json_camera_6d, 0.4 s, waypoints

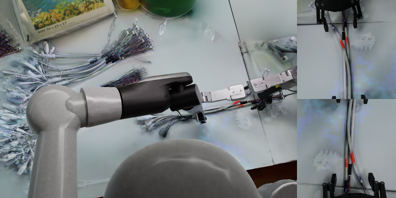R 362 -6 1078, -46 35 82, -28 -93 24, 68. L 183 38 1061, 36 16 92, 18 95 -24, 55. Camera 1088, 0 -25 -97
{"right": {"position": [0.362, -0.006, 1.078], "rotation": [-0.843, 0.117, -0.525, -0.281, -0.928, 0.244], "gripper": 0.068}, "left": {"position": [0.183, 0.038, 1.061], "rotation": [0.917, -0.250, -0.311, 0.180, 0.954, -0.238], "gripper": 0.055}}

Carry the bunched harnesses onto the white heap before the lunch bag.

{"right": {"position": [0.356, 0.005, 1.106], "rotation": [-0.842, 0.118, -0.526, -0.284, -0.926, 0.248], "gripper": 0.069}, "left": {"position": [0.191, 0.047, 1.094], "rotation": [0.910, -0.257, -0.326, 0.179, 0.952, -0.249], "gripper": 0.051}}
